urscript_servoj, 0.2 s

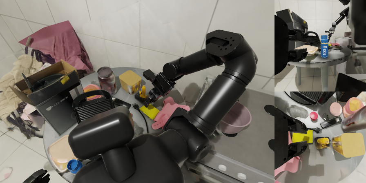R joints 6 -134 12 -128 -135 26 -8, 366 -329 64, 30 15 -94, 20 -98 -10, 34. L joints 90 62 66 -115 -55 -55 40, 238 285 104, 43 -88 -18, -8 16 -98, 27. Camera -111 20 808, 60 -33 -73, -50 -87 -1
servoj([0.1046, -2.3320, 0.2166, -2.2346, -2.3535, 0.4491, -0.1313]) # right
rq_move(151) # right
servoj([1.5660, 1.0797, 1.1447, -2.0037, -0.9684, -0.9561, 0.6908]) # left
rq_move(172) # left

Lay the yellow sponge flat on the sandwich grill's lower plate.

servoj([0.0950, -2.3407, 0.2925, -2.3725, -2.2797, 0.2900, -0.2376]) # right
rq_move(150) # right
rq_move(169) # left
